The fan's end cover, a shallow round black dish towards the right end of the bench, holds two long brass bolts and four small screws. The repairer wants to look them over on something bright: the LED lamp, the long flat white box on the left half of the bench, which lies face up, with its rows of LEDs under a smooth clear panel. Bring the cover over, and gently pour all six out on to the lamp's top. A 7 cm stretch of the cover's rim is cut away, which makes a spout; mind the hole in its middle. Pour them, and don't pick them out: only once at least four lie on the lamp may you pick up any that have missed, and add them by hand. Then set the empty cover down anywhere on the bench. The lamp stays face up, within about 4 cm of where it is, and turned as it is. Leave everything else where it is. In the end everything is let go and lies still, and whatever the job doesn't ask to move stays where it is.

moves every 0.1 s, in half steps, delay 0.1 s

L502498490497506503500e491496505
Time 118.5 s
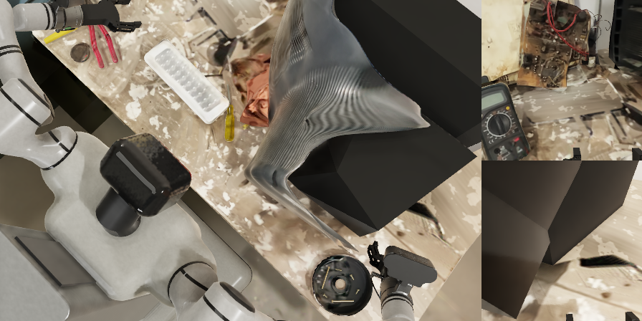C579 R582803259519584551593502463062e519755214 L433802404574559533542499409062e391760328

L504498459485520511500e469482522
L489500421471536521500e443464538
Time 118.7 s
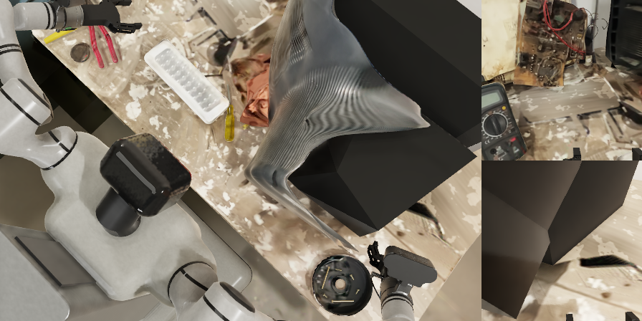C579 R582803259519584551593502463062e519755214 L434803402574561528538496408062e390759329

L456504394460542533500e428448548
L417506384455536543500e428438546
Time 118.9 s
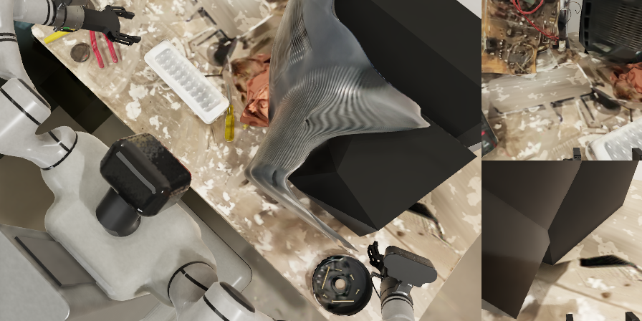C579 R582803259519584551593502463062e519755214 L433803391571570509525487404062e384755333

L402502397459528545500e440442535
L423498435473516533500e462458523
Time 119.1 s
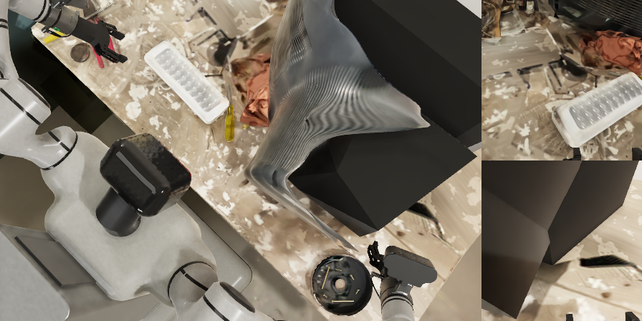C579 R582803259519584551593502463062e519755214 L425804379559580488516474405062e377749337

L464496478491506514500e484480509
L489498497
